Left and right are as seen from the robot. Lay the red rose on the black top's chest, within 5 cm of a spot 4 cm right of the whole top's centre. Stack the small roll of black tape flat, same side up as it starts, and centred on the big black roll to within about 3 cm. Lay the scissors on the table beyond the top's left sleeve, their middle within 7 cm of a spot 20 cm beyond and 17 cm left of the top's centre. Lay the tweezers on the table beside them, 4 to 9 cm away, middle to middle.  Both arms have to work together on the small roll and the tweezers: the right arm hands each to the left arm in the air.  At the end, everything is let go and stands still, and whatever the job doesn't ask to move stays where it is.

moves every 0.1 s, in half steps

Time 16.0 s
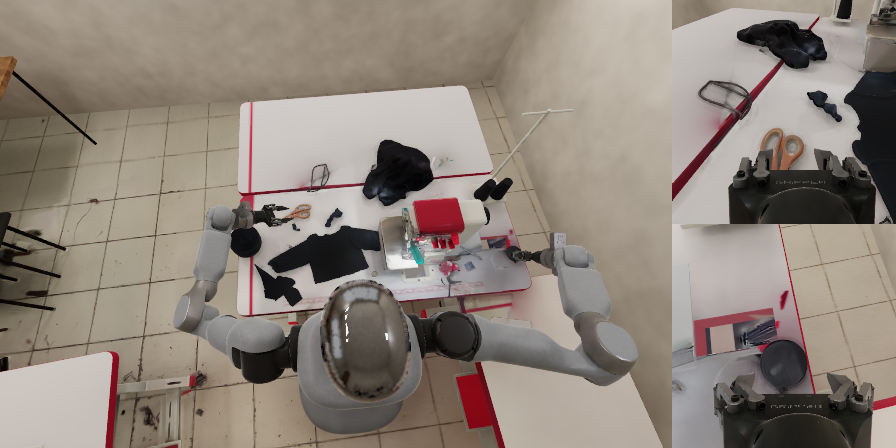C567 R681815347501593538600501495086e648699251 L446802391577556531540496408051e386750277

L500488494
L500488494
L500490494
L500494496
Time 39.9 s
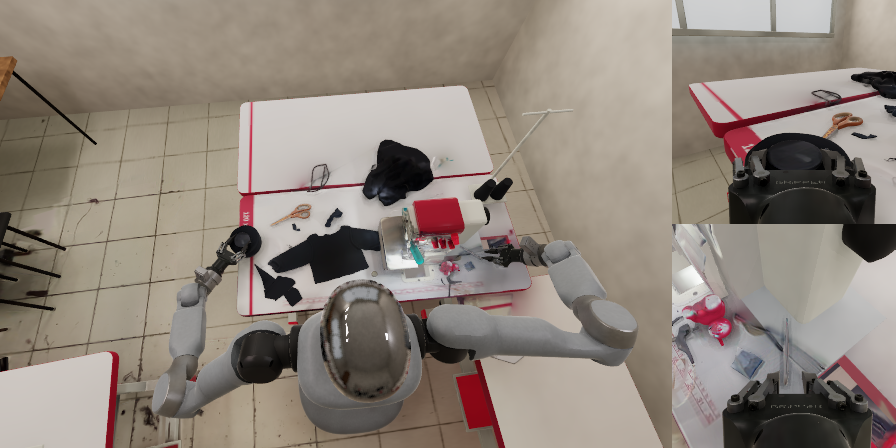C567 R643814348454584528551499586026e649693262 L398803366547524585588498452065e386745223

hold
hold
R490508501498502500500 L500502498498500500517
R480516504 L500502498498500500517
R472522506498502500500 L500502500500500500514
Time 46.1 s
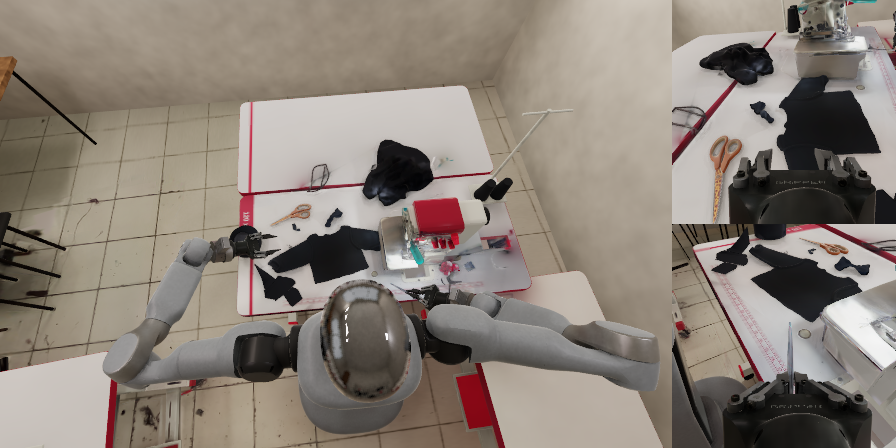C567 R556804309428562530537498593007e646680251 L440785351579555526526508404052e367716246

R424504504500496504494 L550496492497526512493
R426504506500496502494 L552494494497526510495
R426502508 L552492494497526510493
R427500512500496500494 L552492494497526512500
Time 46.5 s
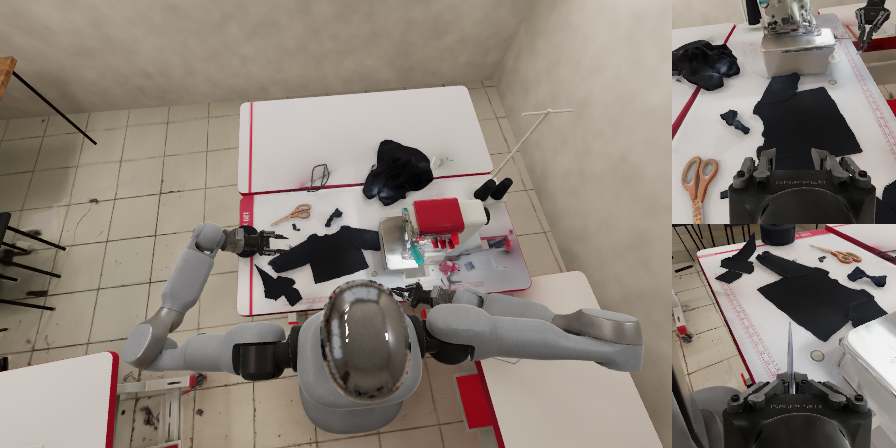C567 R542806311427562528535498594007e648688260 L450784349578562509506506400044e370727255

R427498516498496496494 L552494494497526512494
R427494520498498496494 L552494494497526510500
R428490526500498496494 L552496494497524510494e515516567
R430492526498498494494 L550496494497524510495e514504569
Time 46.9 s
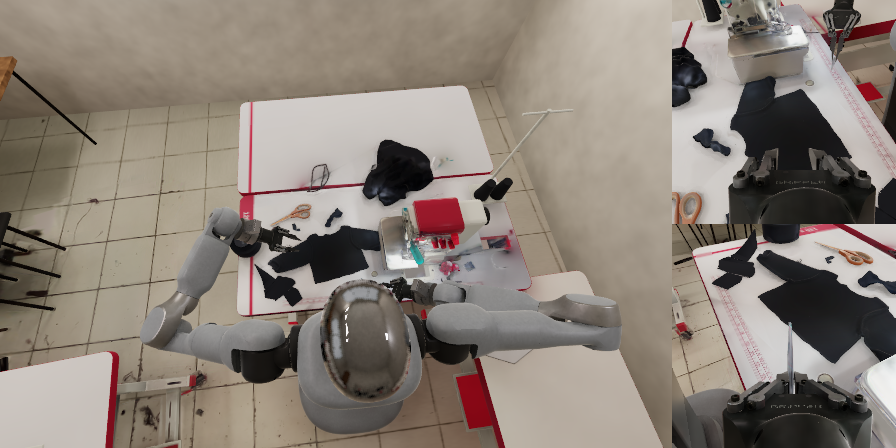C567 R529806315430567526534498594007e648699271 L461783347573568493487504401037e374734267

R432486533497498490494 L547502490497524512494
R435484537497498490494 L550504492497522510500
R435480541497500490494 L550504492497520508495
R441482543497500486494e470572575 L548506494497518508500e517490561
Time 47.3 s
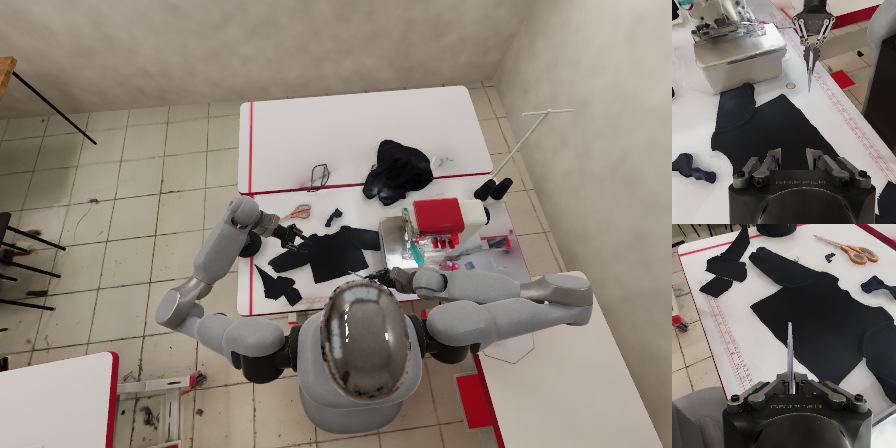C567 R518804323437574524534499594007e645710286 L471783345566573480471500404031e379738280

R444476547497500486494e462570579 L548510492497514508495e513480557
R446474548495502486494 L546514492497512508500
R467482533497500492494 L528512496498508504500
R470486530500498494494 L524510496498506502500e502482526
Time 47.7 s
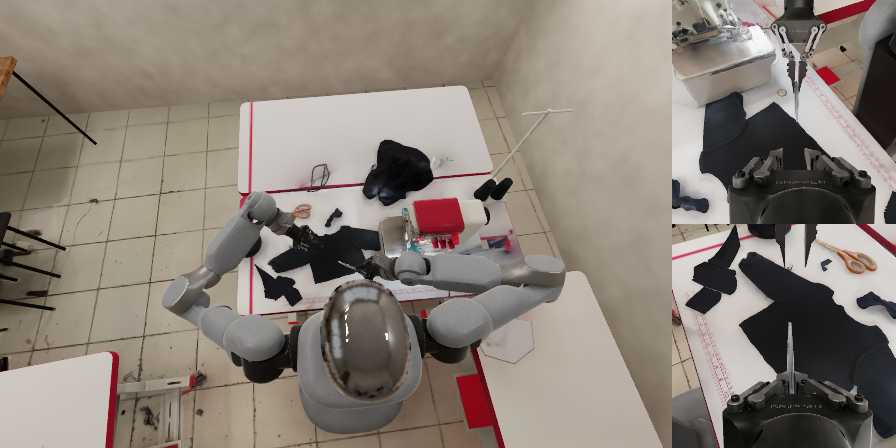C567 R510799330443579522534498594007e638719300 L479785343562574474463498407028e382737288

R474494524495500490494e454456600 L522514498498504504500e500474526
R470490532499498490494 L524514496
R484496521500498494494 L514508499
R487500515500500496494e473474542 L510508499500502502500
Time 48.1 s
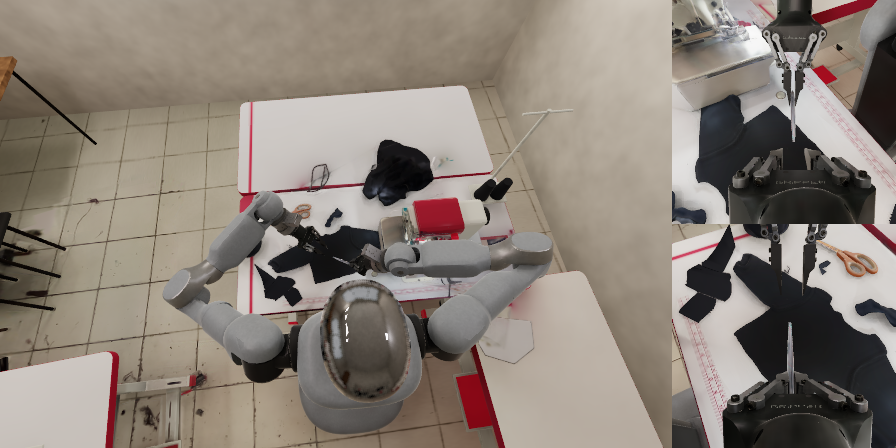C567 R504798334447582520535500594007e630712316 L484786342560575472461496408028e383734293

R485504509e470470547 L512510499e493472515
R483502513500500496494 L514510497e491464515
R489504511 L502512500
R491502509500500496494 L504508498
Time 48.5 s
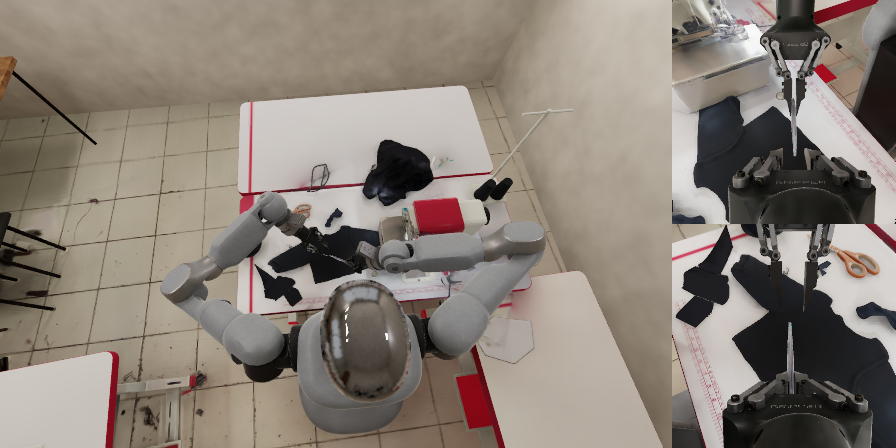C567 R502798336449584519535500594007e625708323 L486788342559575471461496408028e382730295

R491500509e473466534 L506506498
R489500509e469454537 L508508497e497478510
R495502510500500496494 L508508497e495474512
R494504506 L502506500
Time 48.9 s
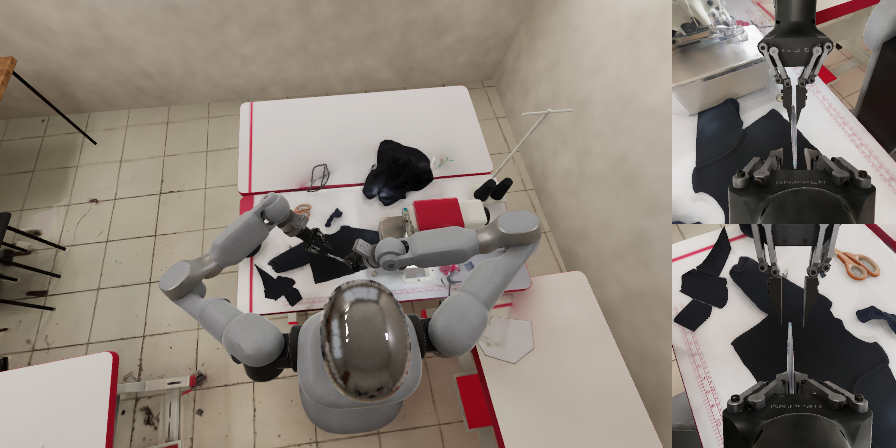C567 R499798337449584519535500594007e621703328 L488789341559575471460496408028e382727297

R496504504 L500504502
Re489482511 L498504500
Re491482511
R504502502
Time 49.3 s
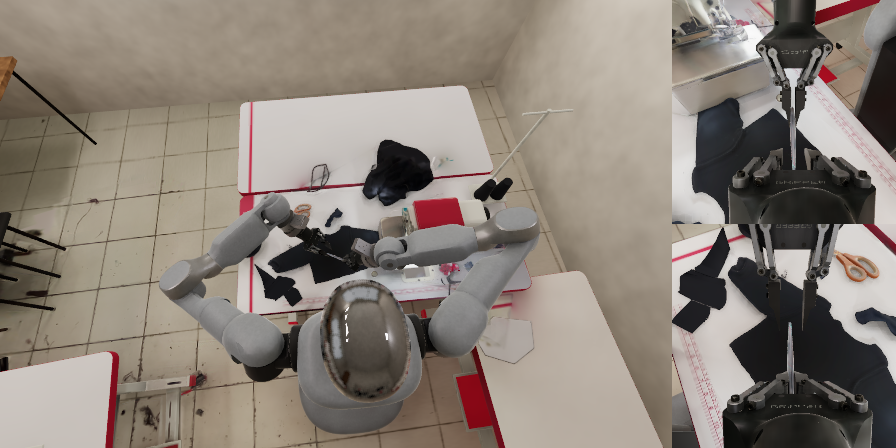C567 R499798338450584519535500594007e619701330 L488789341559575471460496408028e382727297

R502504500
R502504498
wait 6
L508512497
L513520493
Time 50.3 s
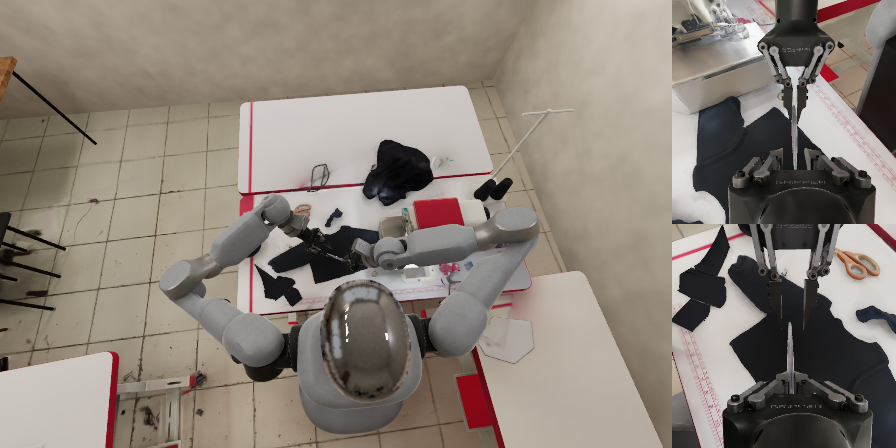C567 R499798338450585519535500594007e619701330 L489790341559576472461497408028e382727297

L517522489
L511512493
L510510495e501488510
L510512495e501484512
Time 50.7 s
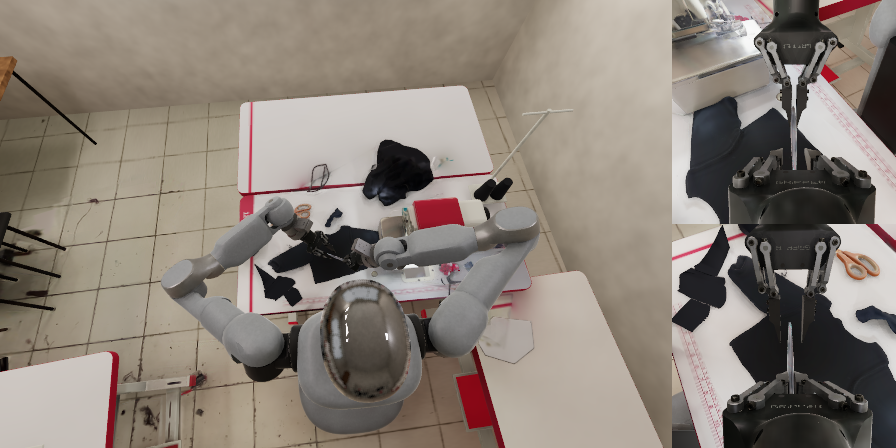C567 R499798338450585519535500594007e619700330 L491794340559576472461496408028e383728298

L508510495
L508508495
L510508497
L512510495
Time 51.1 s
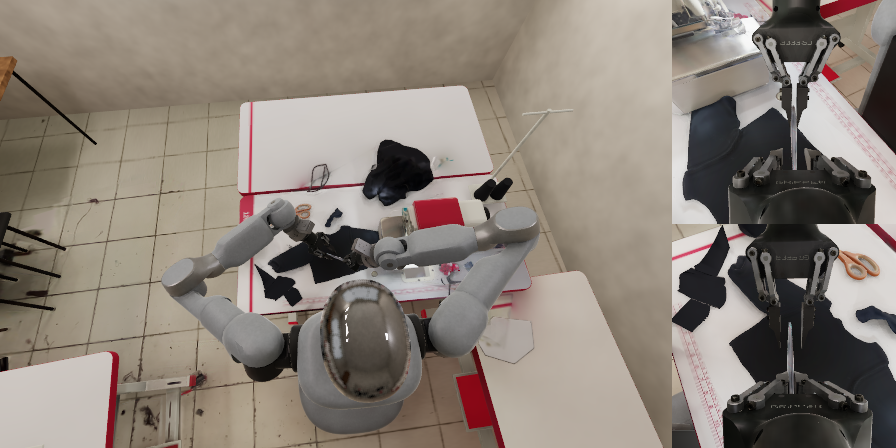C567 R499798338450585519535500594007e619700330 L492795340559576472461496408028e383727298

L510510495
L504504498500500500472e500492506
L502502498500500500472e500490506
L500498500500502500483
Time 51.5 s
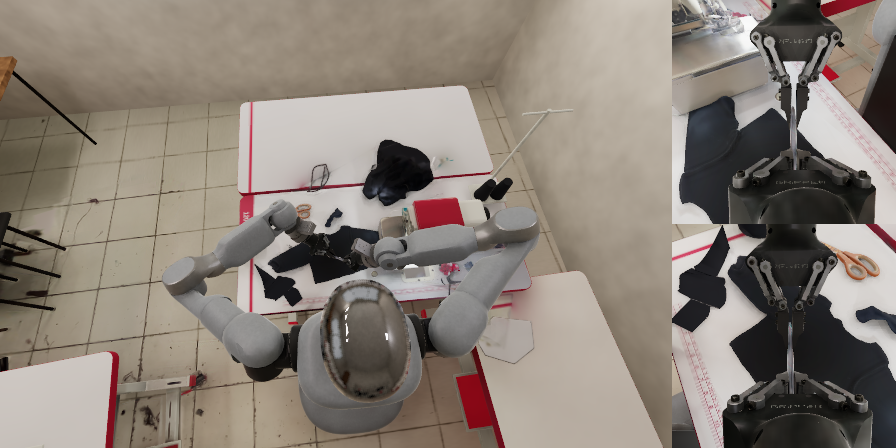C567 R499798338450584519535500594007e619700330 L493796339559576472461496408006e383726299

L500498500500502500495
L500498500500500500495
L502500500500500500495
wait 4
R500500500500500500522
R500500500500500500522
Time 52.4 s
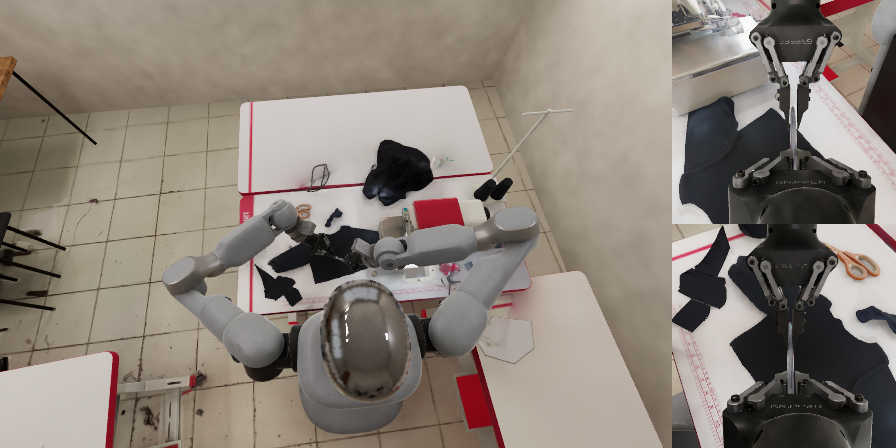C567 R499798338450585519535500594009e619700330 L493796339559576472461496408006e383726299

R500500500500500500518
R500500500500500500505
hold
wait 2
R516498495 L486500505
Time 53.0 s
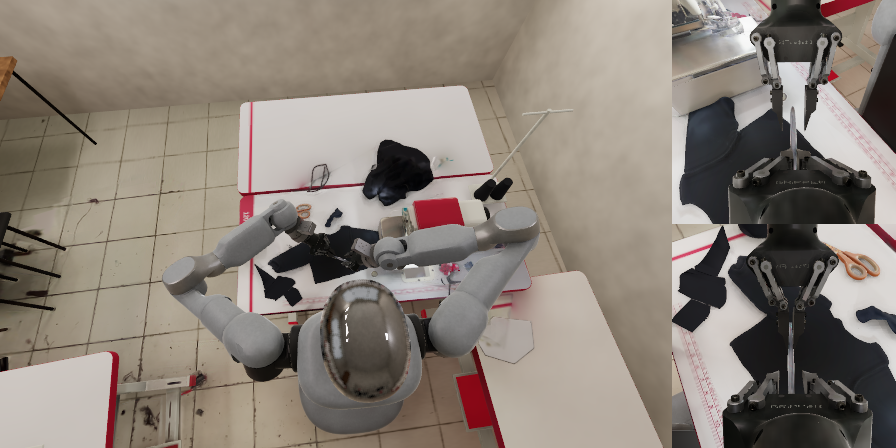C567 R500798338450584519535500594027e620700329 L493796339559576472460496408006e383726299

R531494487 L475500512
R546498468500498504500e543470458 L458500523500496500495
R549502456501496510500e556470441 L452500530500494500495
R548512444501494516507 L451502536500492502495
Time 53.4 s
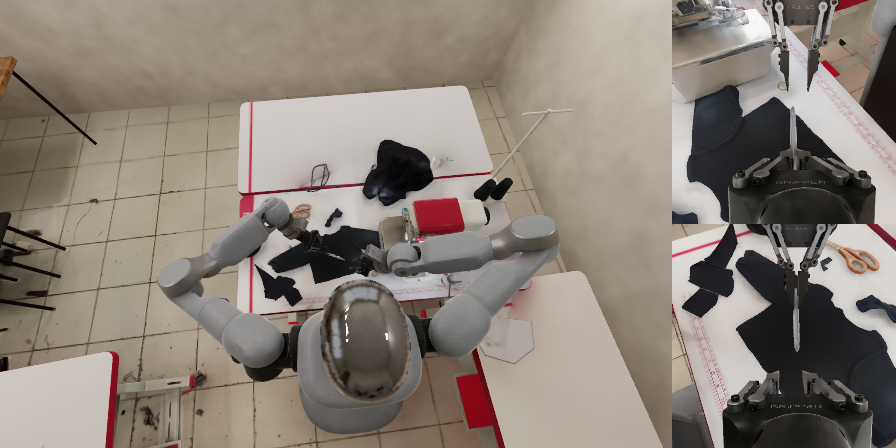C567 R507798333447582519533500594027e627696322 L487797342559576472462496408006e381725297

R541514439502494520507 L455502538500490500495
R541518431500494520509 L457504542500486500495
R539516431500494520505 L457506544500484500495
R545514436499494518506 L463506543500482500495
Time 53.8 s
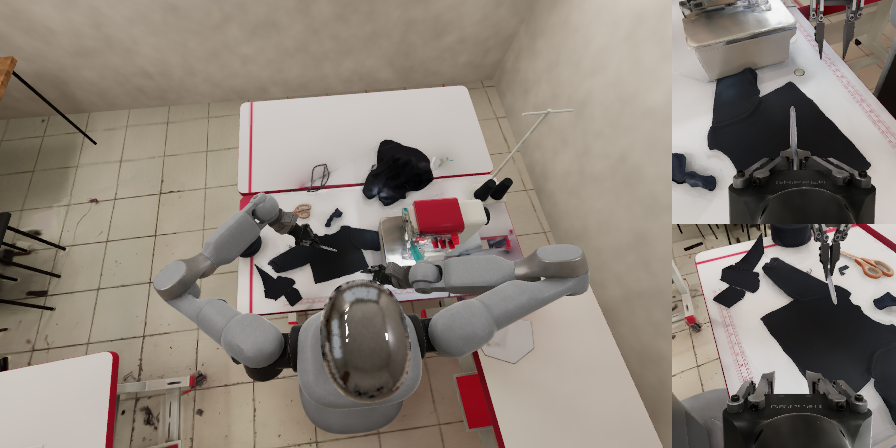C567 R515800320432571517526501597038e641698298 L478797352562576479471496404006e379724295

R547512440501496518500 L461508545500482500495
R554510452503498514506 L461508545498482500495
R561510457501500510505 L461508545500482500495
R566506473501502508506 L461508545500480500495
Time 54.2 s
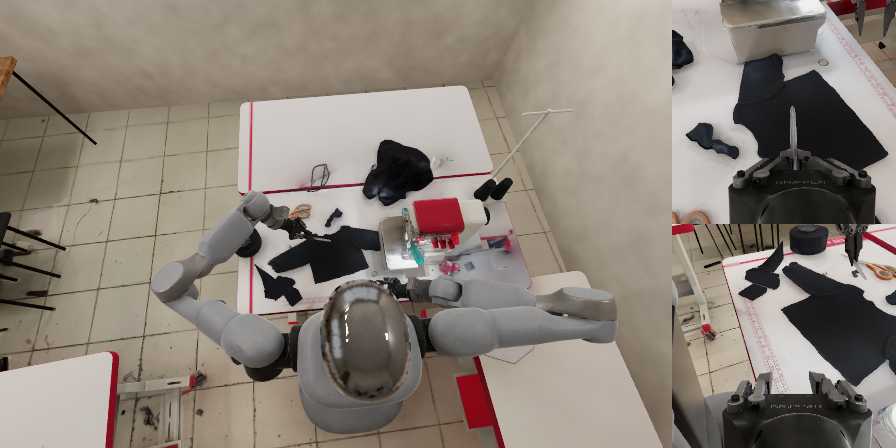C567 R525801309425564516522502598044e648698270 L472798361564576487484497401006e379723294

R571504480500504506500 L461508543498480500495
R573502490502504502506 L461508545500482500495
R574502494e484476405 L461506545500482500495
R574502500502506498506e484470431 L461506545500482500495
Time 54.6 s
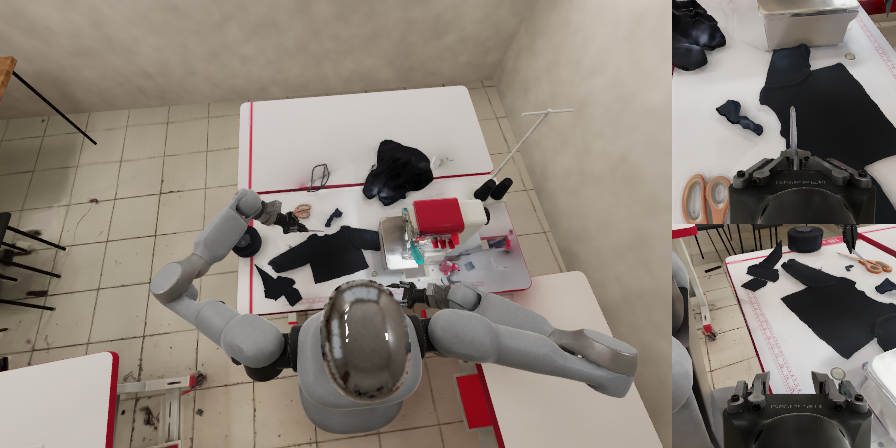C567 R539801306423562518524502597051e646696244 L465799370565576495496497400006e378723293

R578504500500504494500 L459508545500482500495
R577502504499504492505 L459508543498482500495
R575500510499506492500 L461508543498480500495
R575500510500506494505 L464508547500482500495
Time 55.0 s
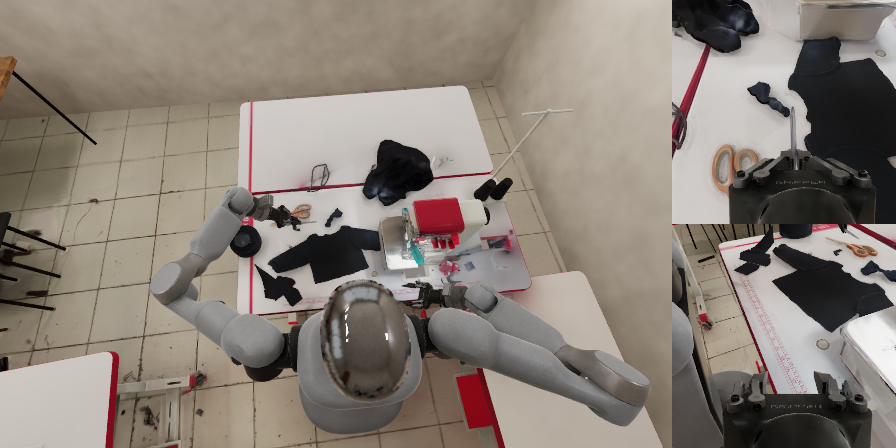C567 R554801306427565519526502596056e643692233 L457801379565576503509496400006e378723293

R575502514499506492500e488476477 L465508545500482500495
R576502516499506490505e493476487 L465508545500482500495
R573502512499504492500 L463506543500482500495
R575502514499506492505 L463508543500482500495
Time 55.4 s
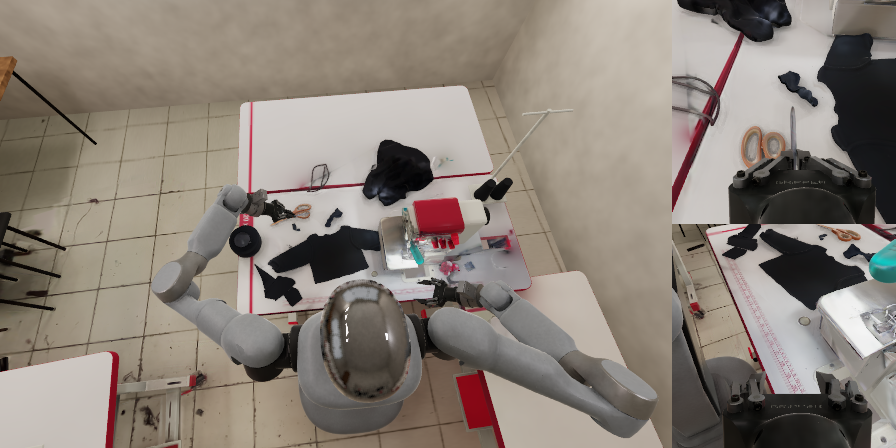C567 R567802309430569520529501596061e641689229 L452802387564576510520496402006e379724294

R576502516497506490500 L463508543500482500495
R574502516497506492505 L465510543498482500495
R574502518499506492500e500484504 L465510545498482500495
R576502518499506492505e501482508 L463510545500484500495
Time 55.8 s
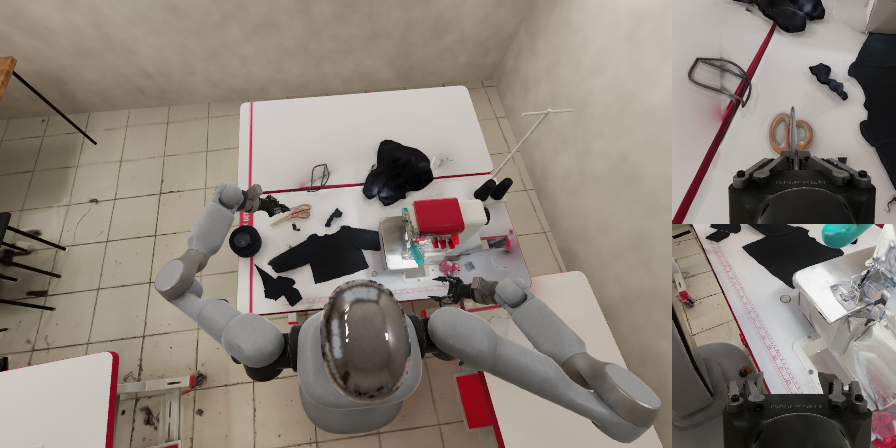C567 R583802312436573523534500594067e640687227 L444804397562576518533496406006e381725297

R574502518497504492500 L463510545502484500495
R572502522497504492505 L465518543500486500495e517520513
R570502526499504492500 L467524541500488498495e521524516
R567502533499504492505 L472538532500490498495
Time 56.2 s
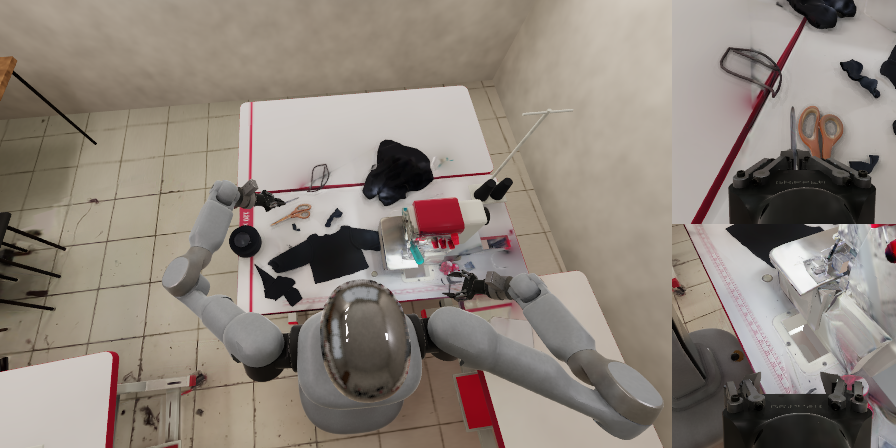C567 R597803316441577523536500593072e640686229 L438807406561575525541496409006e384729300

R565500539500504494500 L472548524
R538498527e508494521 L485532513
R530502528500502496500e510494527 L488526505
R528508530 L490526505
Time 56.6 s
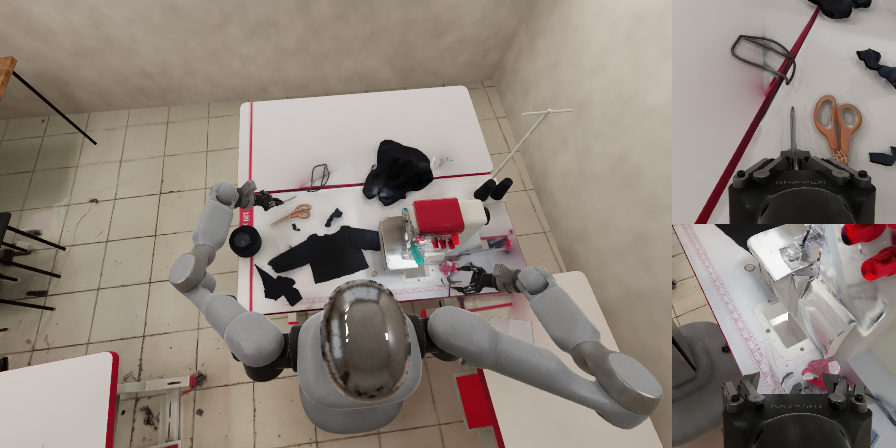C567 R605803321443579524538500593075e642686233 L435813409560575526543497410006e387731302

R529508534500502498500 L494530502
R518504519 L494520498
R511506517 L494512496
R510510519 L498508498
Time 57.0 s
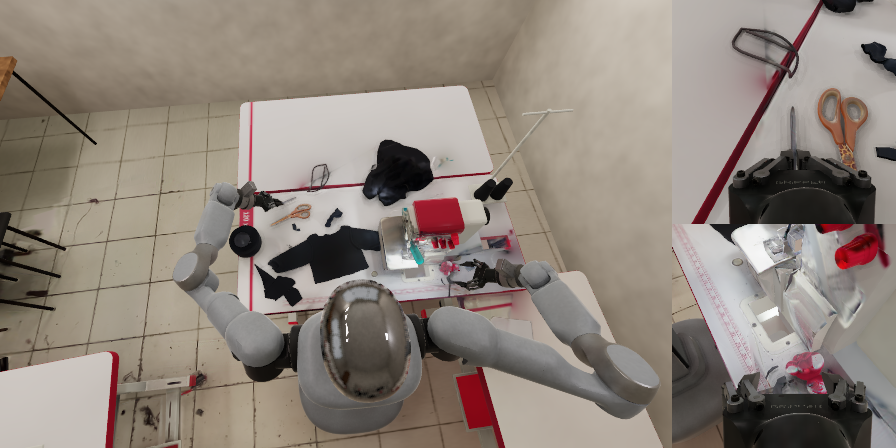C567 R609805326444579524539499592075e644688237 L434816410560575526543497410006e389732304

R508510519 L500508498
R505508516 L502508496
R505506514 L500508496
R505506512 L500508496
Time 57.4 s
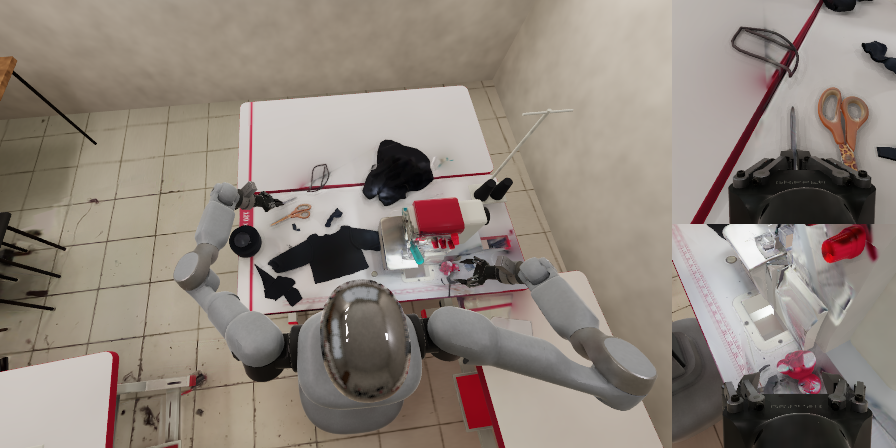C567 R610806329444579524539499592075e645689241 L435817410560575526543496410006e389732304

R505506510 L500506496
R503506510 L500506496
R503504510 L498506496
R501502508 L498504498
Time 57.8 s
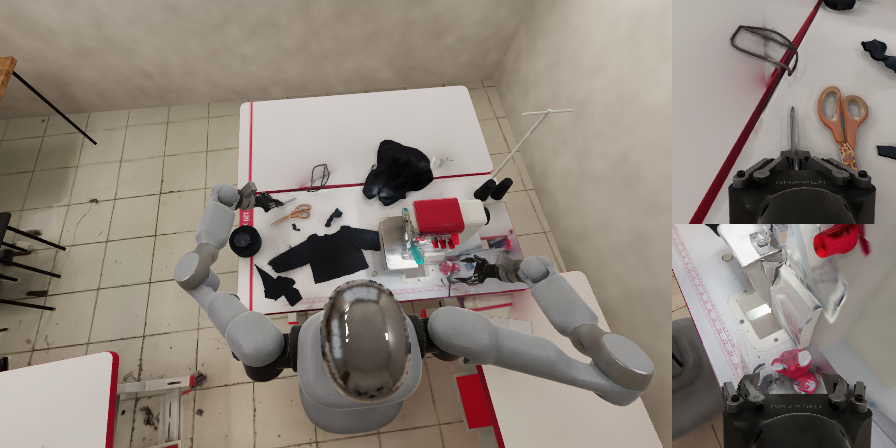C567 R611807331444580524539499592075e646690243 L435817410560575526543497410006e389732304

R500500504
hold
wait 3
R493514507500500498506 L500502500498500500515
R485526511500500498506 L500502500498500500515
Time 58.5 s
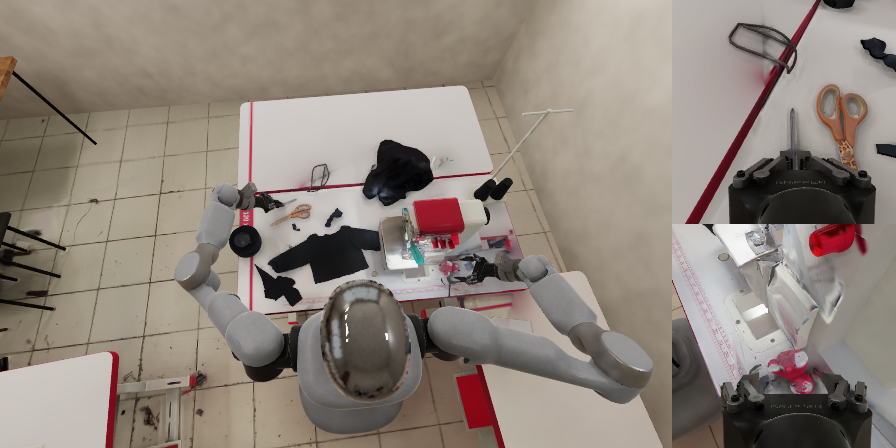C567 R611809332445580525539499592078e646690245 L435818410560576525543496410012e390733304

R477538510498500500506 L500498502500500500512
R475542508 L498496502
R477540508
R478536506
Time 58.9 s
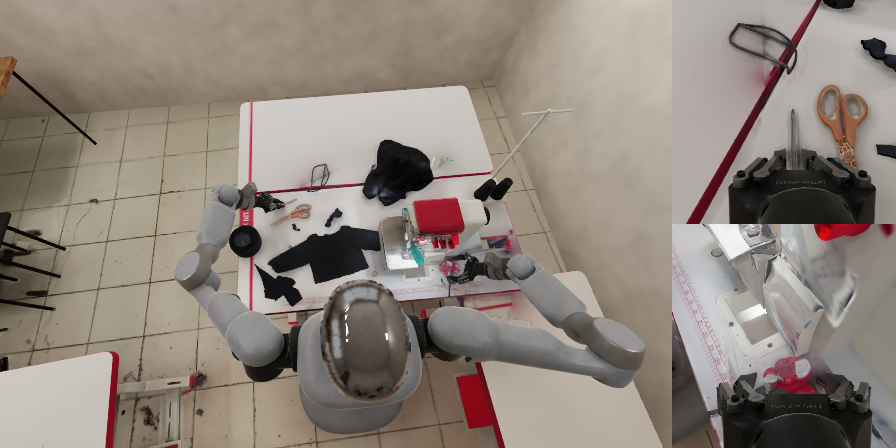C567 R606816335444580524539499592082e648692251 L435818410560576525543496410019e390732304

R486526503
R492516499
R498508500500500500460
R500504498500500500460
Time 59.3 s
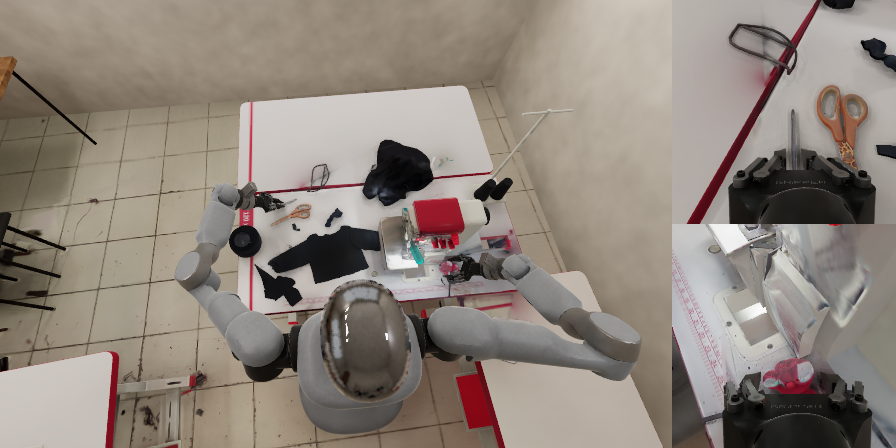C567 R604819335444580524539499592062e648693255 L435818410561576525543496410019e390732305

R500502498500500500460
R500500498500500500463
R500500498500500500472
R500500498500500500472
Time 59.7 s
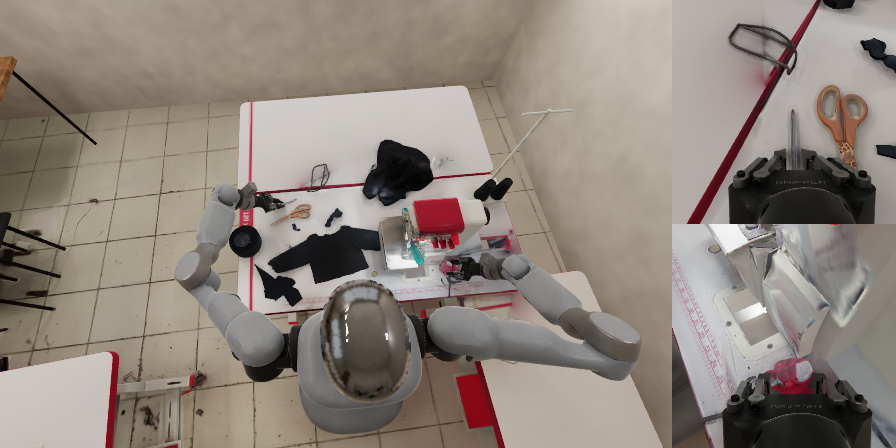C567 R604819335444580524539499592044e648693254 L435818410561576525543496410019e390732304

R502500498500500500472
R502488494 L500484498
R503476490 L498470498
R505462484 L492448497502500500506
R506456479 L489436493502500500506
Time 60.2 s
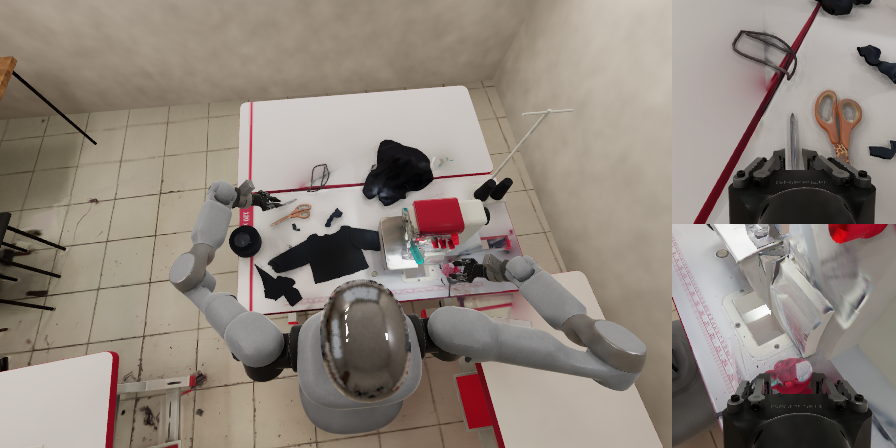C567 R605815333444580524539500592044e647691250 L433813409560576525543496410021e387730303

R508454473e488472455 L481430487500500500509
R508454473e487470457 L481432485500502498506
R503472482 L489460493
R500490496 L498488500
